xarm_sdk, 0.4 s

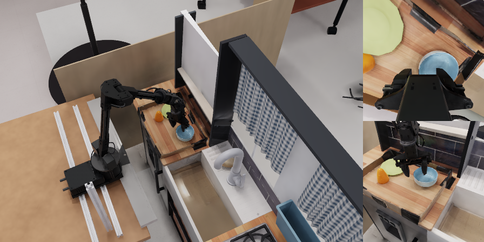R 309 50 43, 8 -8 -99, 51 -85 11, 41. Camera -39 -681 1175, 26 53 -80, 90 -44 0
arm.set_servo_cartesian([308.6, 50.1, 43.2, 173.8, -1.7, 31.1])
arm.set_gripper_position(627)

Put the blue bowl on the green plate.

arm.set_servo_cartesian([305.3, 48.9, 27.3, 174.1, -0.7, 31.1])
arm.set_gripper_position(0)
